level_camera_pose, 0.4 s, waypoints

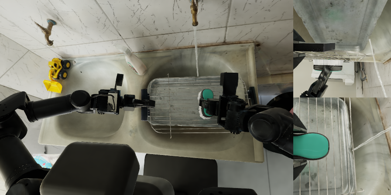R 32 761 202, -32 83 45, 93 36 -1, 48. L -205 739 203, 90 43 -3, 43 -90 -1, 15. Camera 867, -28 91 29, 96 29 0
R508690301468583545593536499048 L449685301590543497543410499015

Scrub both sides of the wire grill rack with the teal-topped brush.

R494686301463582544592537508001 L449685301590543497543410499000
